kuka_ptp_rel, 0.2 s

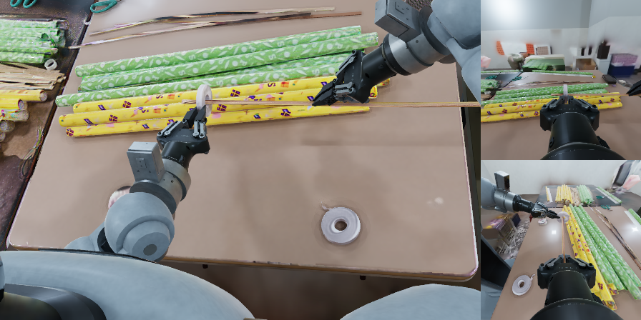R joints -24 46 -16 84 18 -19 -72, 493 -102 160, 3 75 -66, 100 -4 0, 6. L joints 78 -64 4 -125 -29 27 -47, 479 110 168, 94 -3 -34, -4 -100 -2, 11. Camera -4 -202 845, 46 27 -84, 13 -96 -24

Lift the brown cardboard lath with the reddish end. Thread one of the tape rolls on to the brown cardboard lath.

R: GRIP(0.0)
L: PTP_REL {A1 -2.85, A2 -6.29, A3 5.59, A4 3.14, A5 3.62, A6 1.56, A7 -3.44}
L: GRIP(0.0)
